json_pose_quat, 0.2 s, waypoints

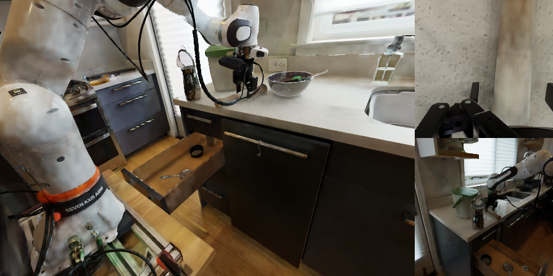R 720 -42 21, 4 11 -99, 33 94 12, 73. Camera -18 -499 312, 61 61 -51, 65 -75 -13
{"arm": {"position": [0.720, -0.042, 0.021], "rotation": [0.009, 0.168, 0.984, 0.058], "gripper": 0.073}}

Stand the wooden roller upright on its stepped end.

{"arm": {"position": [0.720, -0.042, 0.020], "rotation": [0.007, 0.163, 0.985, 0.059], "gripper": 0.008}}
